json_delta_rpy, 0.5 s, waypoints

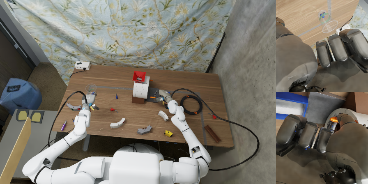R 627 -101 112, 8 55 -83, -98 20 4, 9, tips -30 -163 230, -29 -179 230, -9 -152 134, 12 -153 130, 32 -157 124. L 497 356 191, 24 10 -97, 90 36 26, 95, tips -66 118 226, -70 232 225, -23 155 128, -2 156 126, 18 164 119. Camera -106 5 1329, 54 2 -84, 6 -100 1

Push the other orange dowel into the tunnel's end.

{"right": {"position": {"x": 1.3, "y": 3.6, "z": 5.5}, "rotation": {"roll": -0.1, "pitch": -0.9, "yaw": 0.3}, "grip": 0.00, "thumb": {"thumb_x": -0.1, "thumb_y": 0.2, "thumb_z": 0.1}, "index": {"index_x": 0.1, "index_y": 0.4, "index_z": -0.2}}, "left": {"rotation": {"roll": -0.1, "pitch": 0.0, "yaw": 0.0}}}
